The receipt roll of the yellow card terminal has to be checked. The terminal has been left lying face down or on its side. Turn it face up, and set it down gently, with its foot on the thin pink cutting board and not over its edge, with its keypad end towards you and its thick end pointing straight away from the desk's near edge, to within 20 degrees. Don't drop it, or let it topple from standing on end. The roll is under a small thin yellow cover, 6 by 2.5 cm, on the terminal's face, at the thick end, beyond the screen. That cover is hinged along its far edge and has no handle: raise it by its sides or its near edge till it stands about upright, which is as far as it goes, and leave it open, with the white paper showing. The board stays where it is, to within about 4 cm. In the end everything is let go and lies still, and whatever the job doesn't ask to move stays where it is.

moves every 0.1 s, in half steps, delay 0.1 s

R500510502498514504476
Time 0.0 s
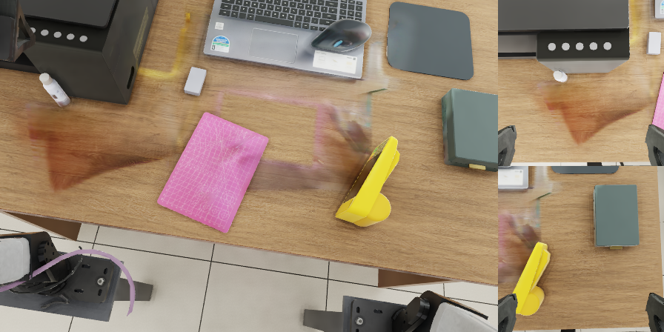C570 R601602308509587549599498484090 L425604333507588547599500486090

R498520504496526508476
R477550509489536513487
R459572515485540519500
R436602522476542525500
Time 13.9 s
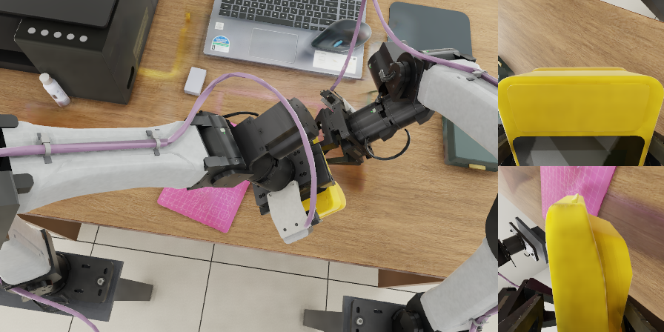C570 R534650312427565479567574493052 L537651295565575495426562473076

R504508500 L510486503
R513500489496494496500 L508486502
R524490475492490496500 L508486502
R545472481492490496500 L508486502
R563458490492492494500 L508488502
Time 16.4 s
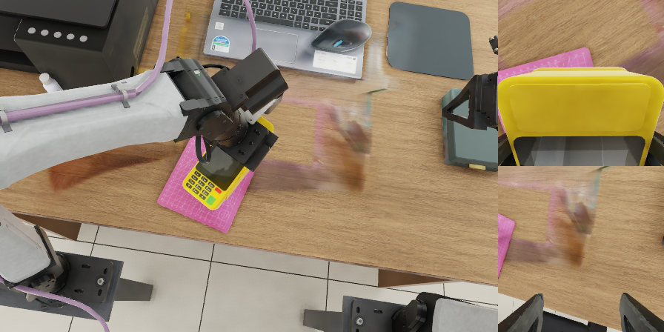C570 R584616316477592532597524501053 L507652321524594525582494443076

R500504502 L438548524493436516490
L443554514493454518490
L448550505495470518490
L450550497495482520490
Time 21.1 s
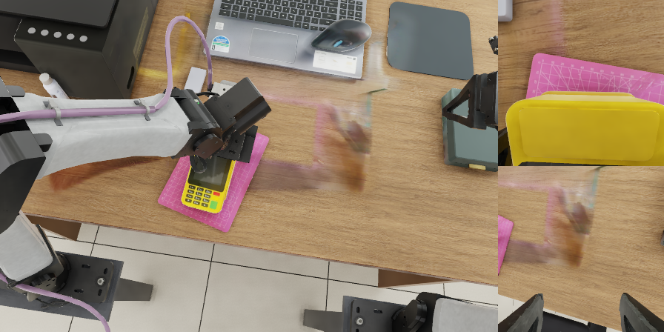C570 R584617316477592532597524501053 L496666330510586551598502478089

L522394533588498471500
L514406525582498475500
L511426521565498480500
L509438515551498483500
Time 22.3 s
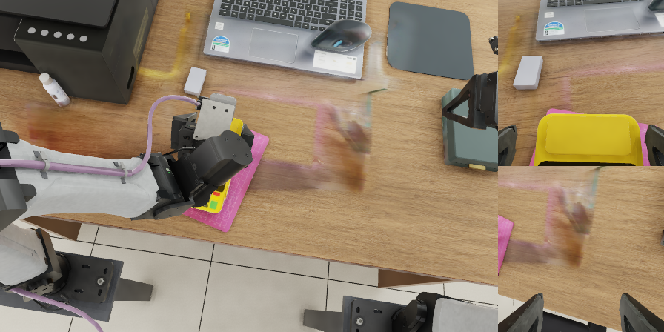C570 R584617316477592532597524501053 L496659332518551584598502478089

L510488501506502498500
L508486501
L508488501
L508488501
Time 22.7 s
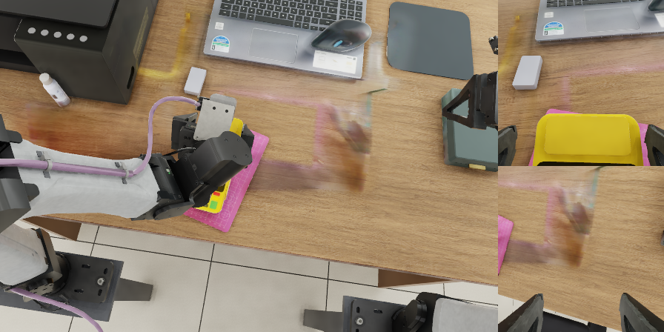C570 R584617316477592532597524501053 L497658332518550585598501478089

L506490500
L504492500
L502494500
L502496500
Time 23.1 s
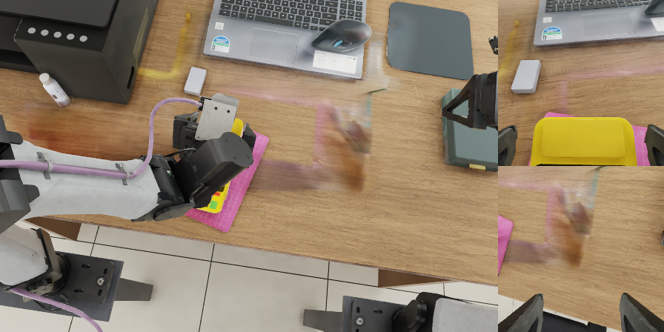C570 R584617316477592532597524501053 L497657332519549585597502477089

hold
hold
L500498500500500500478
L500498500500500500478
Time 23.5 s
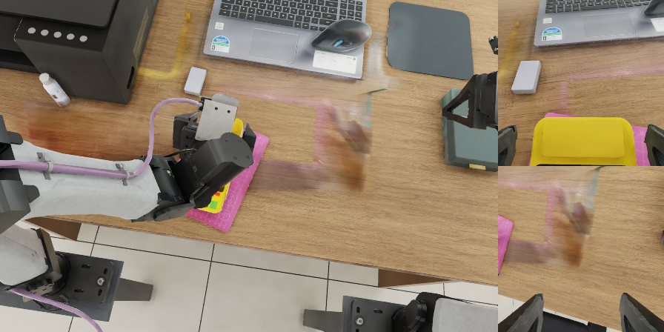C570 R584617316477592532597524501053 L497657332519548585597502477079

L500498500500500500488
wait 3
L502498500500500498500
L504498502
L504502500
L504508498
L504510496
L502514496
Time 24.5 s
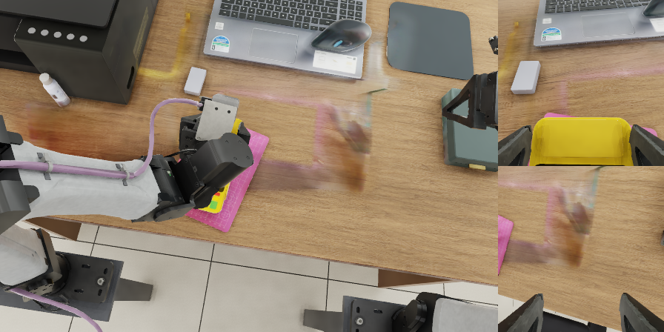C570 R584617316477592532597524501053 L498657332519548586597502477068

L500514498
L496514500
L496512500
L496512500
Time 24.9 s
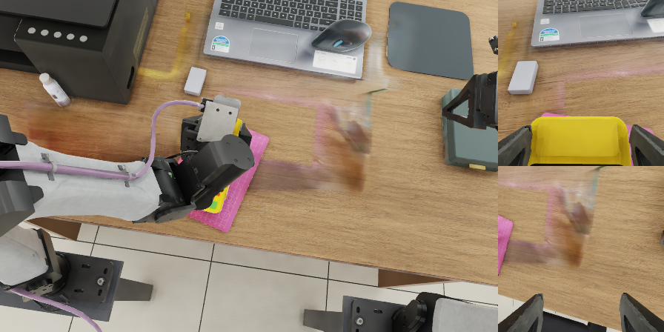C570 R584617316477592532597524501053 L498657332520548586597501477068

L496512500
L496512500
L496510500
L498506500
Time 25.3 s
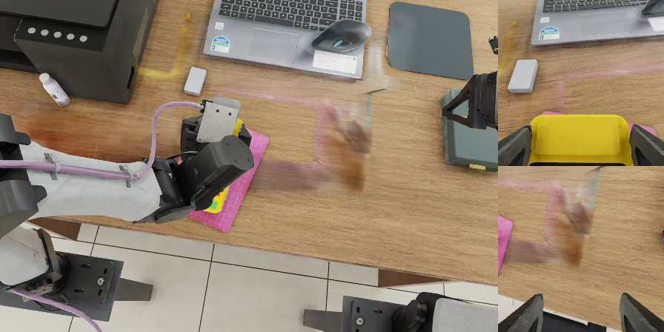C570 R584617316477592532597524501053 L498658332520548586597502477068

hold
hold
L498504500
L498506500
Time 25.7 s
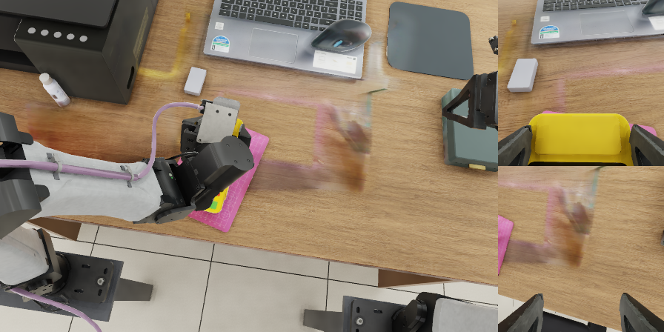C570 R584617316477592532597524501053 L498659332520548586597501477068

L500506498
L500504498
L498504498
L498504500
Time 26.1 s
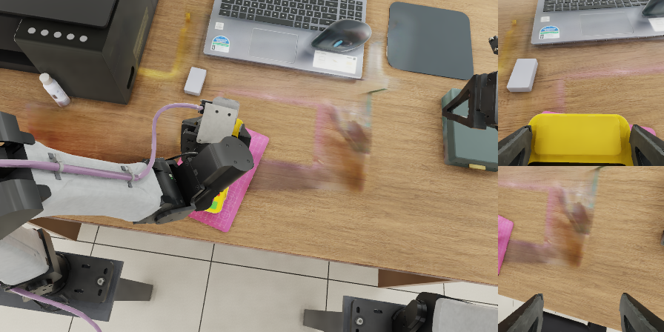C570 R584617316477592532597524501053 L498659332520547586597500477068

L498504500
L498504498
L498504498
L498504498
L498504500
L498504500
L498504500
L498504498
L500504498
L500504498
L498504500
L498504500
L498504498
L500504498
L498504498
L498504500
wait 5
L500504498500502502489
L500504498500502502489
L500504498500502502493
L502504498
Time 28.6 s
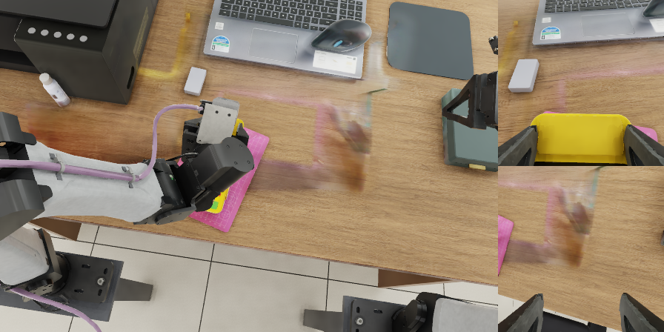C570 R584617316477592532597524501053 L498658332519547586598501478060

L500504498
L502504498
L487528479471504514507
L472550460444506527500
L473542456424506529500
L469538450412508531500
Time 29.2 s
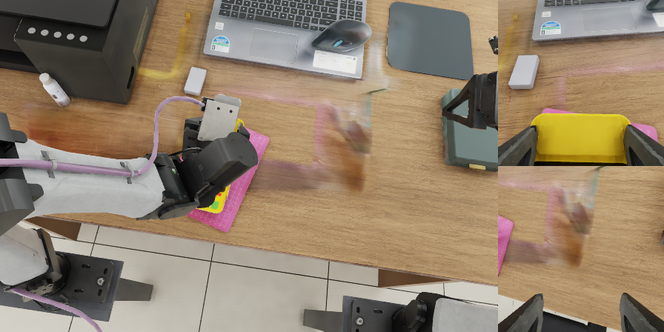C570 R584617316477592532597524501053 L498658332517554582598502478060

L469530448406506530500
L468522442402506530500
L469514446402504528500
L473508452404500526500
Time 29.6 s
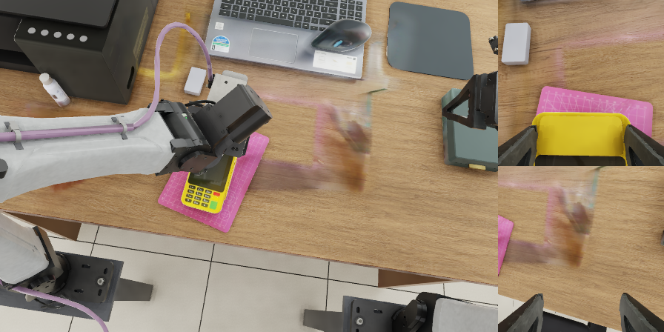C570 R584617316477592532597524501053 L498657332512581557597502477060

L478502461412500523500
L484496467421500521500
L493496484439498512500
L504494500455496507500
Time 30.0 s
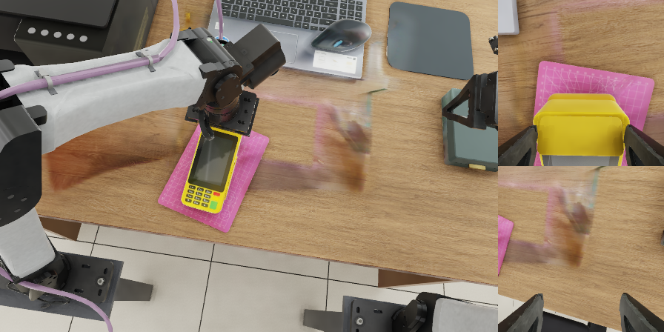C570 R584617316477592532597524501053 L498657332503597523597502477060

L504494498472496502500
L504494496484498501500
L502494494492498498500
L502496496
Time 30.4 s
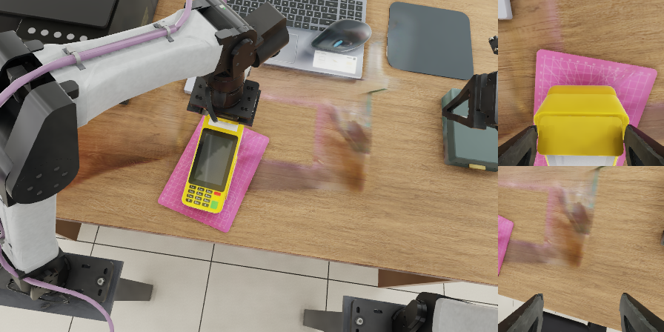C570 R584617316477592532597524501053 L498656332500600508597502478060

L504496498
L504496498
L504496498
L504496498
L504496498
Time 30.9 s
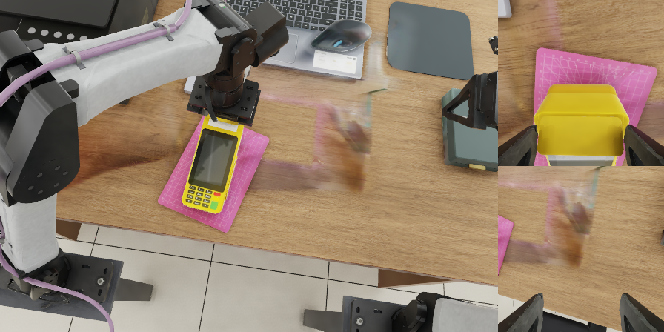C570 R584617316477592532597524501053 L498656332500600508597502478060

L504496498
L504496498
L504496500
L502496502
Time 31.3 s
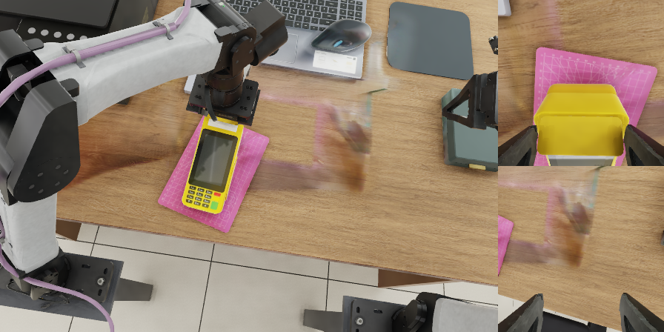C570 R584617316477592532597524501053 L498656332500600507598501478060

L502496502
L502496502
L502496502
L502496502
L502496502
L502496502
L502496502
L502496502
L502498502
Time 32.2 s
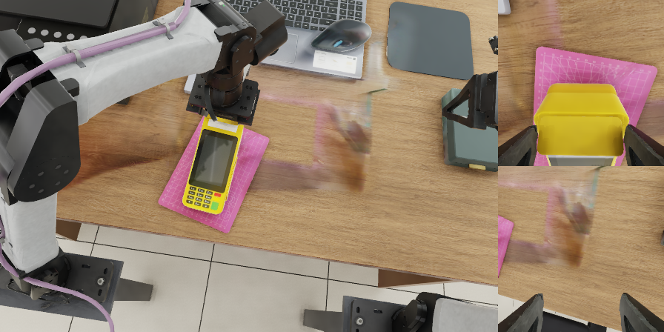C570 R584617316477592532597524501053 L498656332500600506598501479060

L502496504
L502496504
L502498504
L502498504502500500514
L502498504502500500512
L500498504504502500507
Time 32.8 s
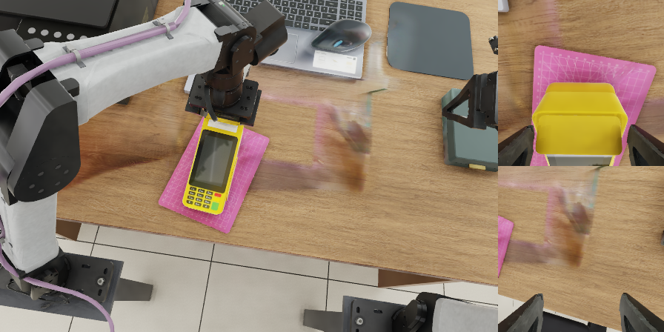C570 R584617316477592532597524501053 L498656332501600505598500479068

L498498506
L498500506
L498500506
L510496527520500495500
L523492548539496488500
L521486545557494484500
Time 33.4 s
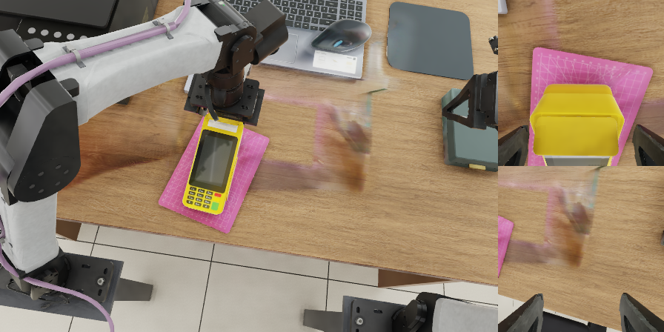C570 R584617316477592532597524501053 L500657334502599510598500479072

L520472537571492478500
L509464511578494477500
L504466494582496475500
L499480484571498478500
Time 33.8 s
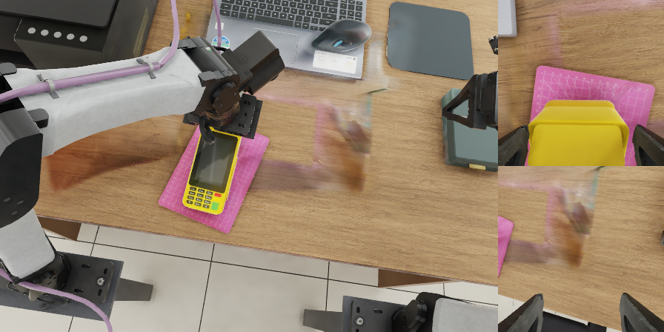C570 R584617316477592532597524501053 L498659331506594534598501478072

L495490484561498482500
L500488498547496483500
L500488502537496486500
L503482512525494488500
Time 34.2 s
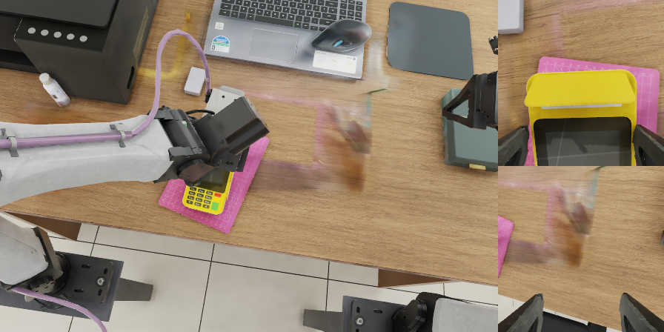C570 R584617316477592532597524501053 L496661324512582556597503474072

L503482514519494491500
L503482514512494493500
L501484510510496495500
L499486508508496495500
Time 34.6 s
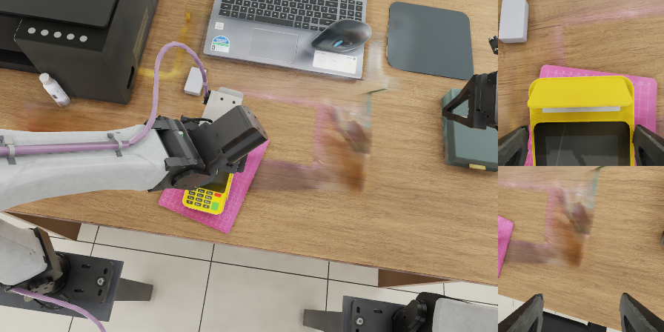C570 R584617316477592532597524501053 L496660325513579560597503476072

L499488508508498495500
L500488506506498494500
L500490504
L502492502
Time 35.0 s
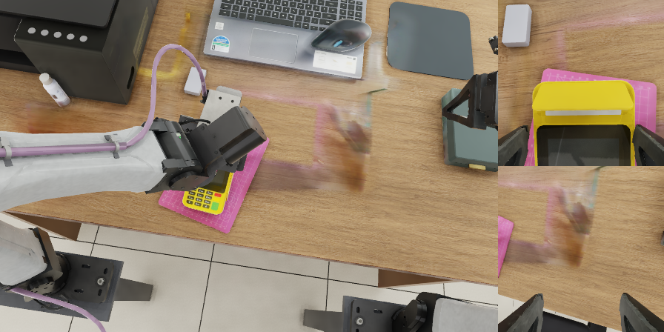C570 R584617316477592532597524501053 L496659326514577562597502477072

hold
hold
hold
hold
L500502500498500502470
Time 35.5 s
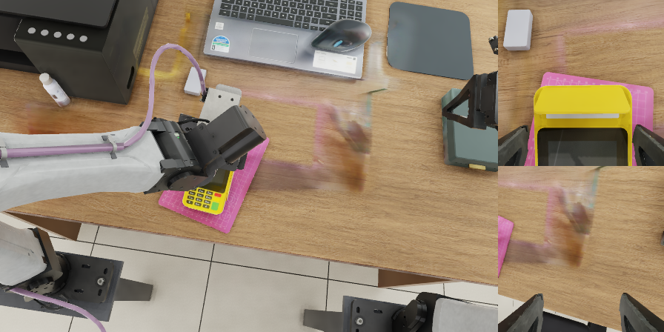C570 R584617316477592532597524501053 L496659327514577563597501477072

L500502500498500502470
L500502500500500502484
hold
hold
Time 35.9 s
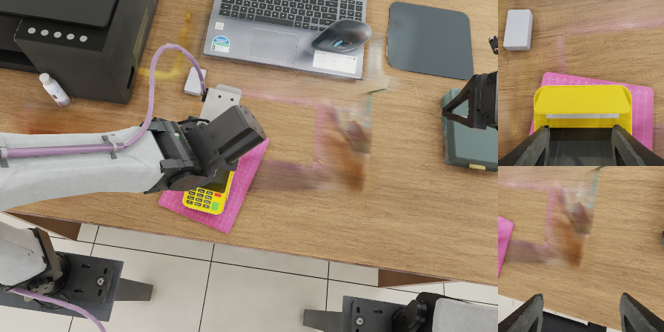C570 R584617316477592532597524501053 L496659326514577563597501477043

hold
L502502504498502502500
L503500510
L505498518
L510494525
L510492531
L510494531
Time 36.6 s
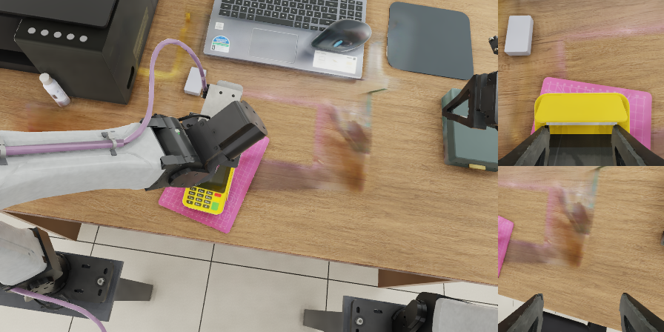C570 R584617316477592532597524501053 L497657328514576563597501477043

L510494525
L511494523
L511498517498502500500
L509502515
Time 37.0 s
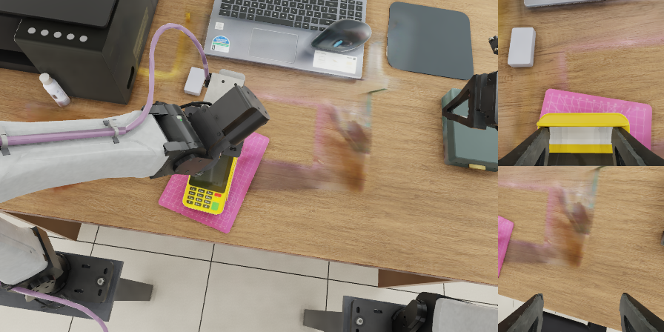C570 R584617316477592532597524501053 L498655332513576563597502477043

L507504510
L507504510
L507504510
L507504510
L507504508
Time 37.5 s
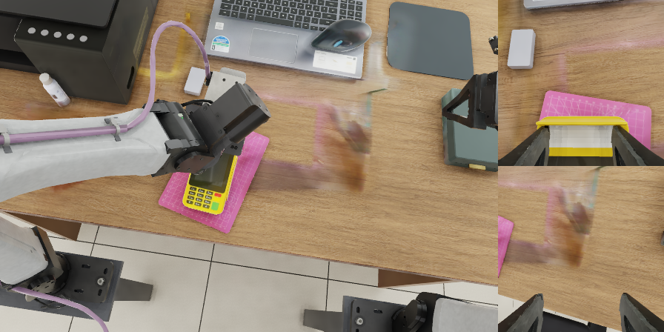C570 R584617316477592532597524501053 L498655332513576563597502478043

L506502506
L506502502
L506500502
L504500502
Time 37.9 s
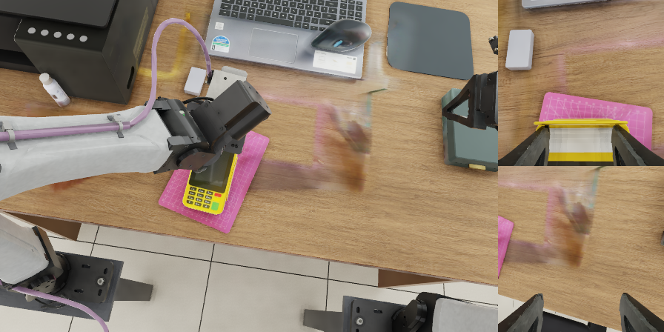C570 R584617316477592532597524501053 L498656333513577562597502477043

L504498502
L502496504
L502496502
L502498502
L502498502
L502498502
L502498502
L502496502
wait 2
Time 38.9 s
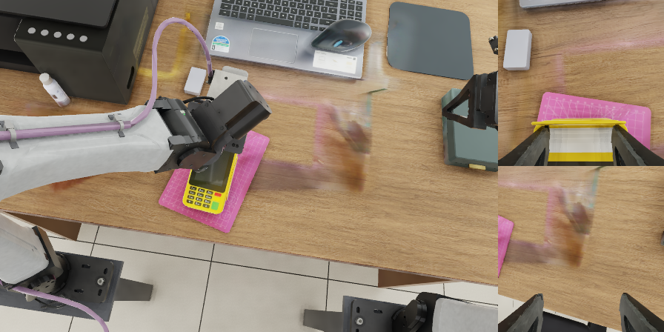C570 R584617316477592532597524501053 L499656333514577562597501477043

L490500493498498502540
L481502483496496506540
L470492464493494510528
L459482445491494513508
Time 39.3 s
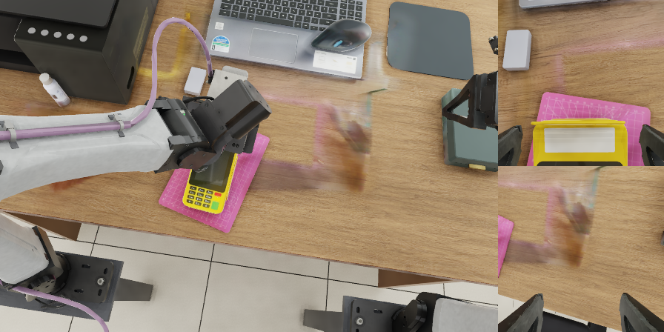C570 R584617316477592532597524501053 L498656333514577562597501477083

L457454425491494511500
L461428413494496508500
L471416420496498504500
L474420430498498504500
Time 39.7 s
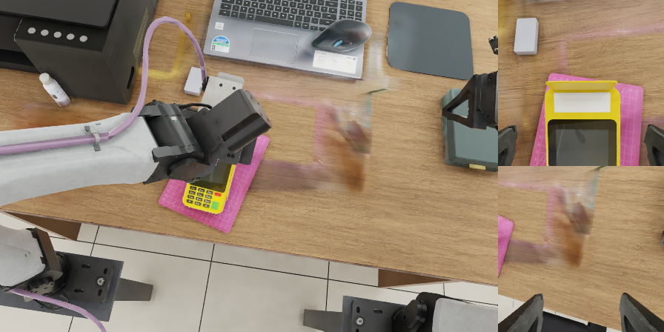C570 R584617316477592532597524501053 L497646323515578560597500476089

L473444446498498506500
L473466458498498508500
L470486470497496510500
L471494480497496510500
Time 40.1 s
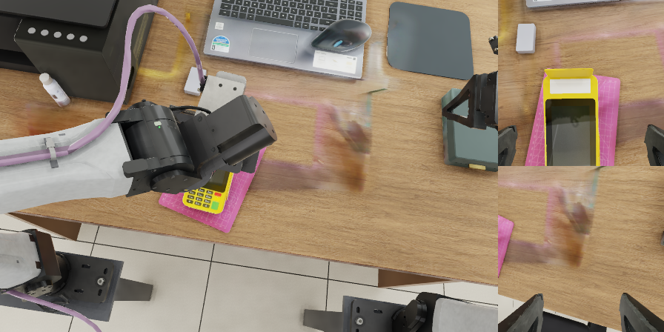C570 R584617316477592532597524501053 L498638318517578560597498476089

L473496484499496508500
L475496486499498508500
L477496489500498506500
L477496489500498506500
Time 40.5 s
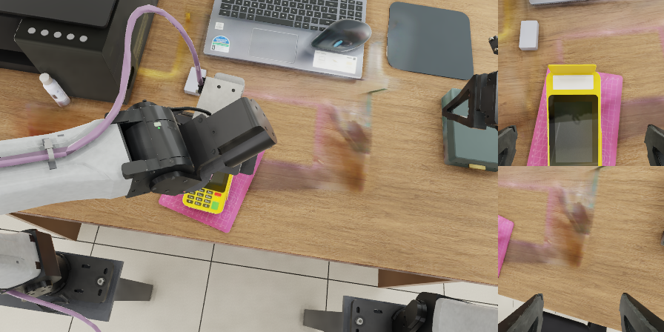C570 R584617316477592532597524501053 L497638317515579560597499476089

L481496489500498506500
L485500491
L490504495
L494504500
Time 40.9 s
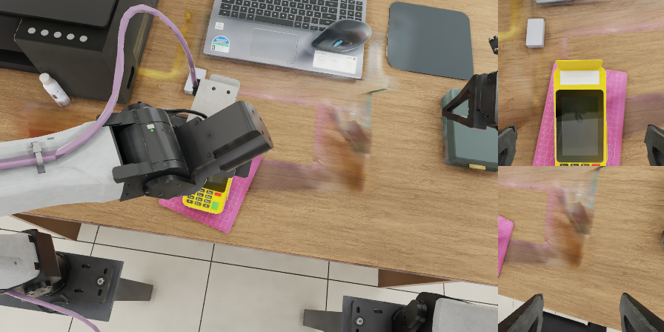C570 R584617316477592532597524501053 L495637316514579560597501477089

hold
hold
hold
hold
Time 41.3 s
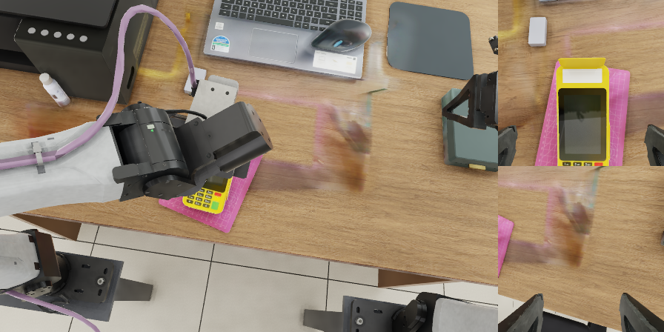C570 R584617316477592532597524501053 L494638316513579560597502477089

hold
hold
hold
hold
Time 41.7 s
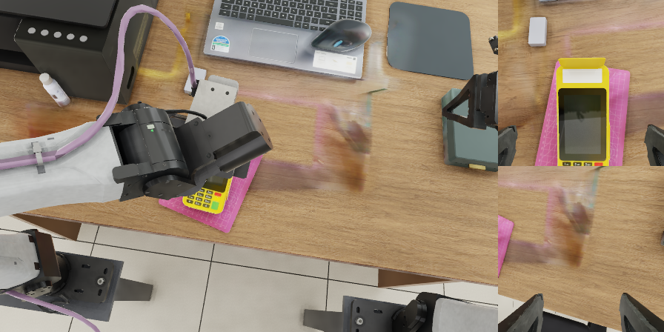C570 R584617316477592532597524501053 L494638316513579560597502477089

hold
hold
hold
hold
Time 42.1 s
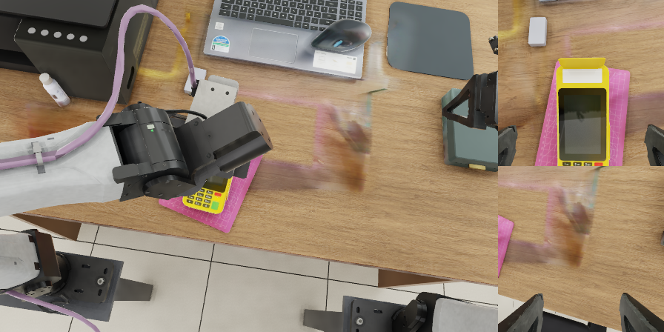C570 R584617316477592532597524501053 L494638316513579560597502477089

hold
hold
hold
hold
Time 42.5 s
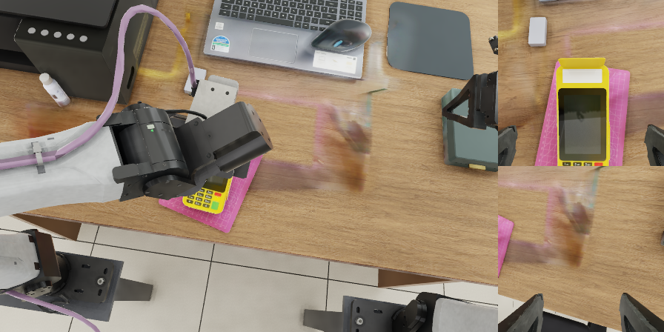C570 R584617316477592532597524501053 L494638316513579560597502477089

done
